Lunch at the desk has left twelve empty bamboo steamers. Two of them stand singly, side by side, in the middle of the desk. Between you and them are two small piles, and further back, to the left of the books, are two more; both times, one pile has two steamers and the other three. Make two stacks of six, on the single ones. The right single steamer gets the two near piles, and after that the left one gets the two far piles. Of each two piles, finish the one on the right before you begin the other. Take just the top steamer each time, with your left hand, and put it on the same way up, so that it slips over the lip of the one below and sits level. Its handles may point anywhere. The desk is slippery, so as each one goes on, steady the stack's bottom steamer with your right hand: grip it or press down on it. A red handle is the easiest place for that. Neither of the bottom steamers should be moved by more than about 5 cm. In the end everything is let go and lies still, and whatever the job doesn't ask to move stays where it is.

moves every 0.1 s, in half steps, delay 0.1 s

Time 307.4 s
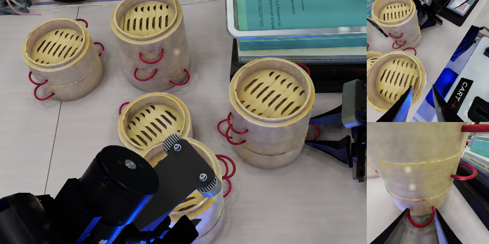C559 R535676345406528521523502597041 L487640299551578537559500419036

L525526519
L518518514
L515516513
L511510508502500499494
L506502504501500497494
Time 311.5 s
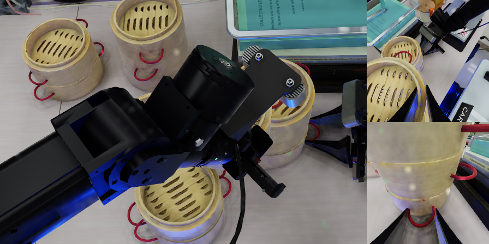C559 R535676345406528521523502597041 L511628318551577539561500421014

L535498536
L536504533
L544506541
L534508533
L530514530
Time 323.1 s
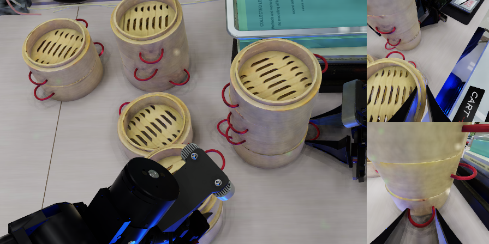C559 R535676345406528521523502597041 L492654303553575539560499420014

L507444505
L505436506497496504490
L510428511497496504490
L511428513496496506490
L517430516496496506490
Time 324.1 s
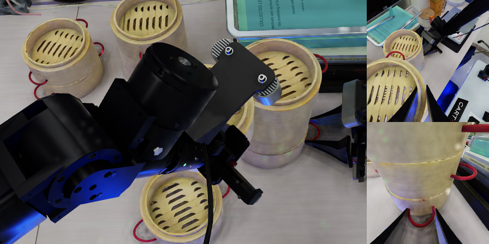C559 R535676345406528521523502597041 L505617314554573542562500422014

L527488524497504504490
L533496526
L544496534497504504490
L536502529497504504490
L534512528498504505490
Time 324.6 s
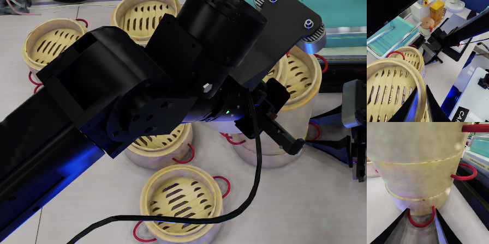C559 R535676345406528521523502597041 L515612323554574541561500421014

L544512534
L533512526
L529522524
L536518527498504501490
L528518522
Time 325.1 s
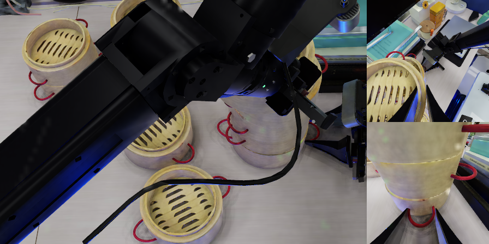C559 R535676345406528521523502597041 L524614331554574540560500420014

L522522518
L521518516
L517516512
L508518507
L500514504
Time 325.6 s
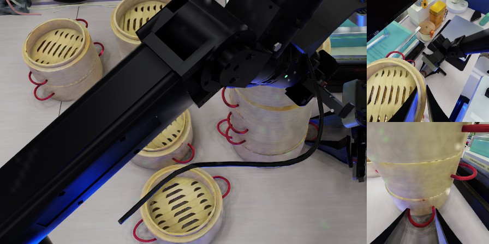C559 R535676345406528521523502597041 L529619335554575539559500419014

L497518504
L498516501
L499508498
L500506500
L501508502
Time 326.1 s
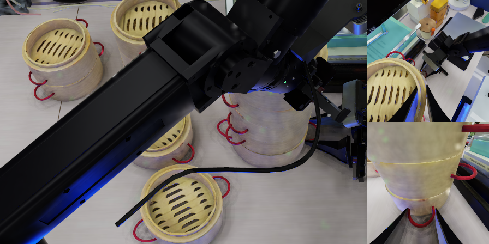C559 R535676345406528521523502597041 L529623336553575539559500419014

L501514502
L498510501
hold
hold
L498504496
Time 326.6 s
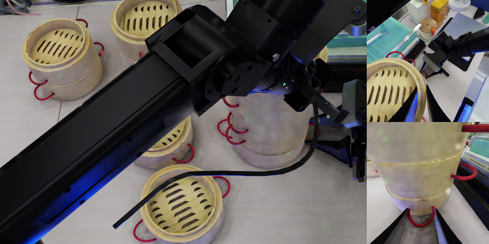C559 R535676345406528521523502597041 L530625337554575539559500419014

L498504496
L498504496
L498502496
hold
L499504498
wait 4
L499498498498500501523
L499494498498500501523
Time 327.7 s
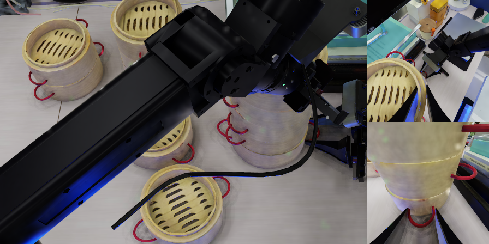C559 R535676345406528521523502597041 L529625337554575539558500419016

L501490502500498500517
L502490504
L498478501
L495466498
L486458494
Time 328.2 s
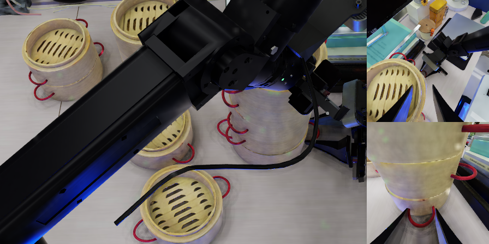C559 R535676345406528521523502597041 L529620336554575538558500419035

L479460488
L469474477
L461484470
L456496464505500496500
L457510461506500495500
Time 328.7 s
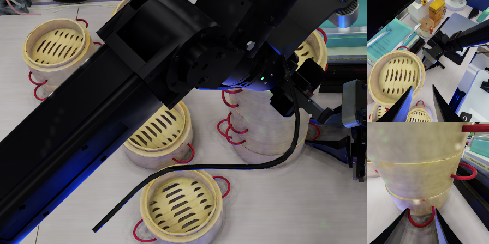C559 R535676345406528521523502597041 L521615330553576537558500419035

L460520464507500492500
L464528467507500492500
L475520477505500493500
L479526479505500493500
L474536475505500493500
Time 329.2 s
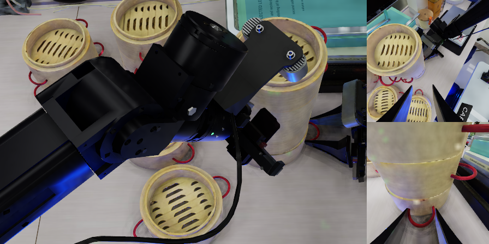C559 R535676345406528521523502597041 L510622320554574539558500419035

L473538473506502495500
L477538476505502493500
L474544475505502493500
L474546475505500493500
L475544477506500495500
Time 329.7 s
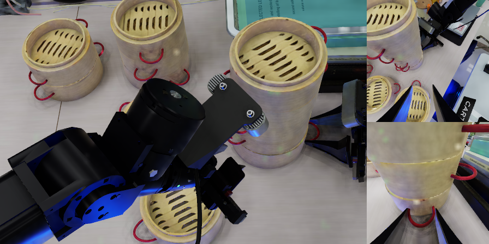C559 R535676345406528521523502597041 L501634312556573539557499418035

L476546478506500495500
L475548481506500495500
L475548481505500493500
L475548481505500493500
L480540485506502495500
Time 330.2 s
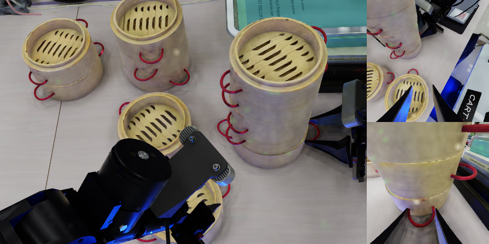C559 R535676345406528521523502597041 L493646306558571540557499418035

L485534487506502495500
L488528490506500495500
L489524492
L493520495
L497512499
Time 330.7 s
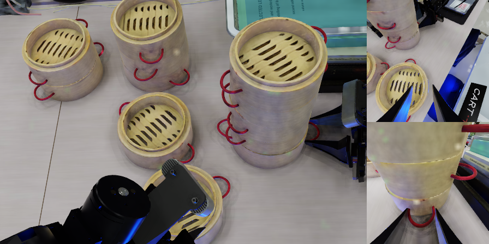C559 R535676345406528521523502597041 L487656301560569540556500417035

L498508501
L498506501503500496500
L497510499
L497510499
L499510498
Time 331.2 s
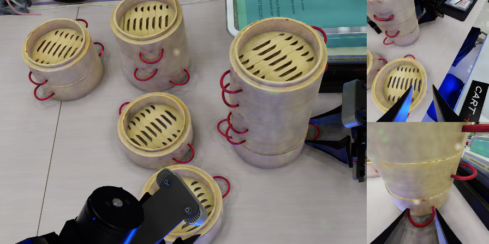C559 R535676345406528521523502597041 L486660299560569541556500417035

L500508500
hold
L504498503
L504496505
L504498505
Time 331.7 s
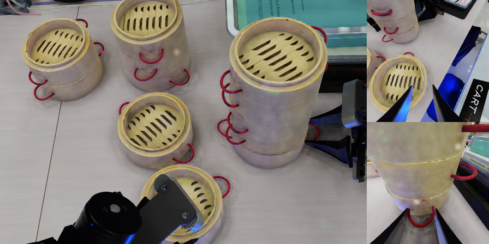C559 R535676345406528521523502597041 L485661299560569541556500417035

L504498505
L504498503
hold
hold
hold
L512516505
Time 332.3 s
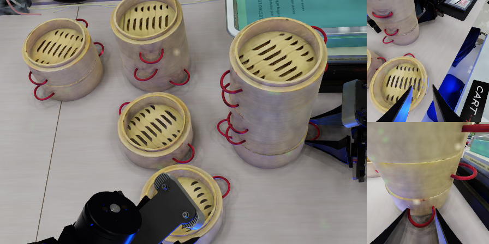C559 R535676345406528521523502597041 L485661299561568541556500417035

L521532512
L528542517
L532538520
L523524515
L517514512
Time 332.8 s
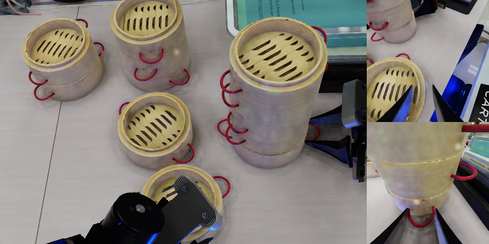C559 R535676345406528521523502597041 L490670301560569540555500417035

L514514511
L508510507502500499494
L502502504502500499494
hold
hold
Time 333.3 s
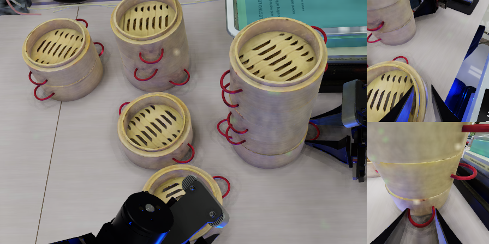C559 R535676345406528521523502597041 L493672303561568541555500417030

hold
hold
L499498503502500499469
L501498502502500499469
L500500500500500500484
L499502498500500500484
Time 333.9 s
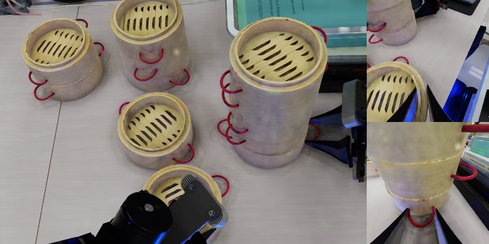C559 R535676345406528521523502597041 L493672303561567542556501417016

L499502498500500500484
L500488500
L500476500
L502464499
L505458502
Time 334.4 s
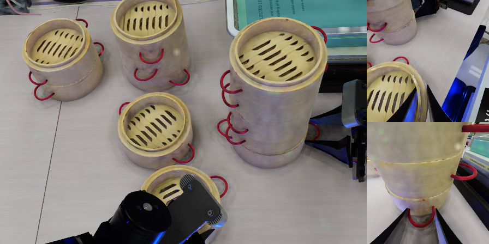C559 R535676345406528521523502597041 L492670303560568541556500417016

L504474503
L501488502
L501494502
L504492503
L504492505
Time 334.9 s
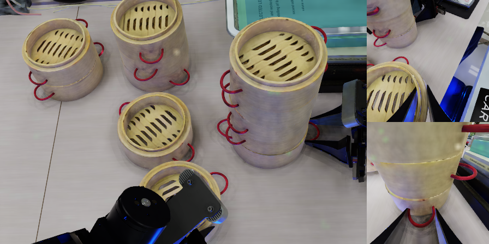C559 R535676345406528521523502597041 L492667303560568541556500417016

L504492505
L504492503
L504494503
L501496502
L501496502
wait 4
L502482499
L502464499
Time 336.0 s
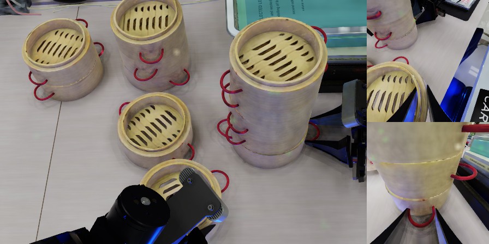C559 R535676345406528521523502597041 L493665303561568541556500417016

L502444495498498501490
L500438491
L501426493
L502420495
L504410500
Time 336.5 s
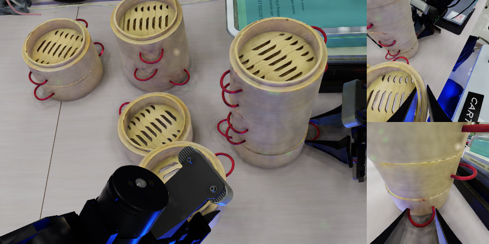C559 R535676345406528521523502597041 L495650303562566542556500417016

L507406501497498504490
L512404505498498505490
L513404509496498506490
L519410515496500506490
L523418520496502506490
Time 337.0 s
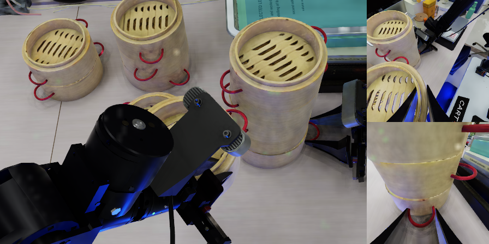C559 R535676345406528521523502597041 L500621306563565543557500418016

L528432526496504506490
L533442531496506506490
L538460537496508506490
L542472540498508505490
L528488526498506505490
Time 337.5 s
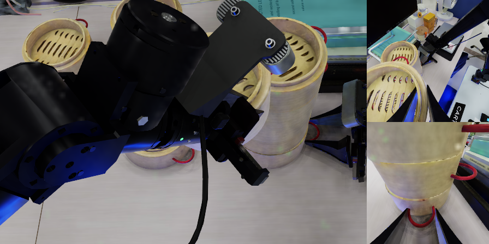C559 R535676345406528521523502597041 L509603315563566541555500417016

L532496529497508504490
L541496538497508504490
L533504531499506503490
L532514529497506504490
L542510540498506501490
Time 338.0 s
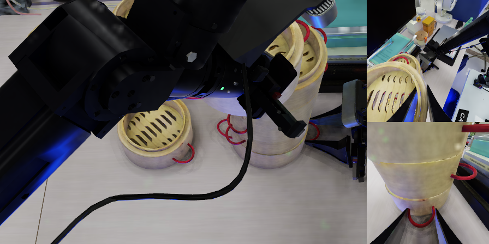C559 R535676345406528521523502597041 L517601324564567539552500414016

L533512531
L530522525
L534518528
L527516523
L522522518
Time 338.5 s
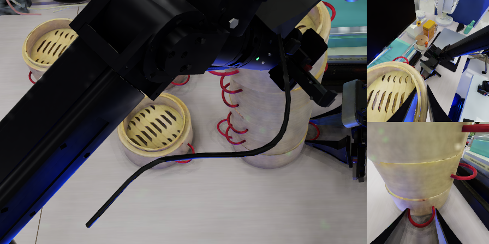C559 R535676345406528521523502597041 L526603331565566538550500414016

L521518516
L517516512
L506516508
L498512505
L497516504
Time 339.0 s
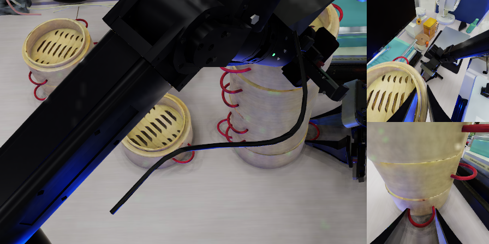C559 R535676345406528521523502597041 L529609336564568537551499414016

L500512500
L501506497
L500506500
L501508502
L502508504
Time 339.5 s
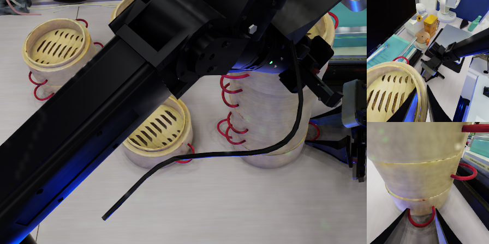C559 R535676345406528521523502597041 L529612336563568537551499414016

L501506502
L499504498
L498504496
L498506496
L498506496
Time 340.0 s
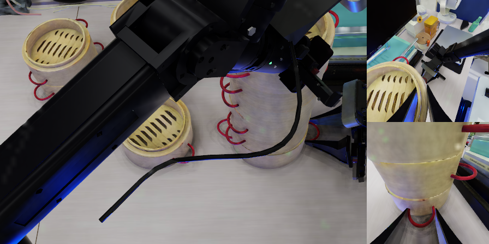C559 R535676345406528521523502597041 L529613337564567537550500414016

L498506496
L498506496
L499506498
L499504498
L499504498
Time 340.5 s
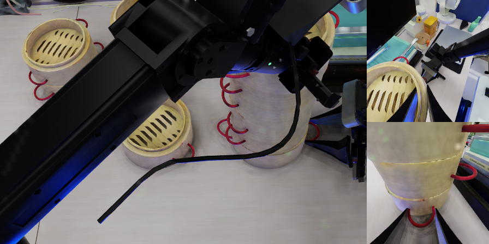C559 R535676345406528521523502597041 L529613337565567537550500413016

L499504498
L499504498
L499504498
L499504498
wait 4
L500498500499500503521
L500496500499500503521
L501490502500500500516
L502480504
R500500500500500500515 L499464503505500496500
R502498499500500500515 L496454500
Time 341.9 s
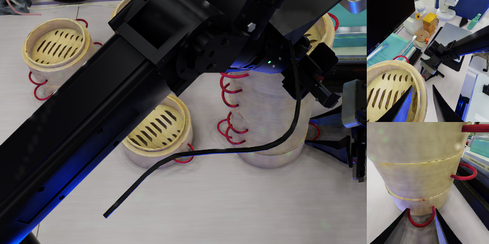C559 R535676345406528521523502597041 L529613336563569535549499413035

R510498497500500500510 L486446494
R518498496 L477448489
R538490491 L462460501504496498500
R553482485 L452470512504490498500
R541480471502504504500 L439476525505486497500
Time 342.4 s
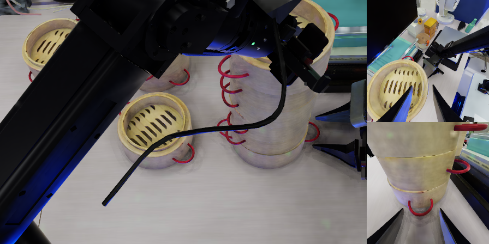C559 R539676345407529522523502597055 L524603335563568536550499414035

R523480460502508504500 L434478532505484497500
R505484473502506504500 L456480528507488496500
R496486478502510504500 L460488533507488496500
R486490467499516503500 L452494539507484496500
R484490472501516502500 L451492542507484496500
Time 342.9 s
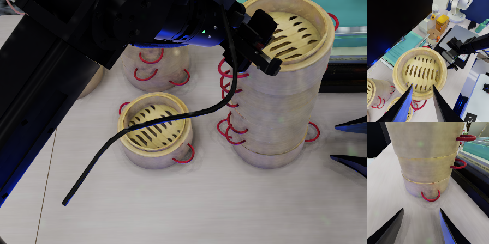C559 R544673337409528529530502595055 L510603340558570542560498420035

R478492477501520502500 L450494544507484496500
R471494472500522500500 L449502545505484497500
R468492476500522500500 L446502549505482497500
R465492479503524501500 L448504548506482499500
R460494477503526501500 L449508550506482499500
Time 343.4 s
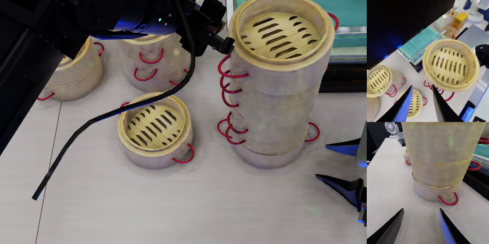C559 R538672329413529540542502591055 L497606349552571548570498428035

R456492479503528501500 L448514552506480499500
R475490494503520501500 L467502536508486498500
R472492498503520501500 L469502537508486498500
R460496491501524502500 L462508545506484499500
R450496484501526502500 L449518556504480500500
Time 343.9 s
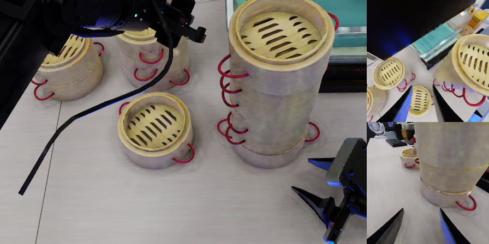C559 R529672324421529554556501583055 L487612357545572553578498437035

R471494496503522501500 L465512542504486500500
R470498502503522501500 L469516542504486500500
R455500500501526502500 L463520547505484502500
R445500496501528502500 L452530557504480503500
R470496503501522502500 L467516543505486502500
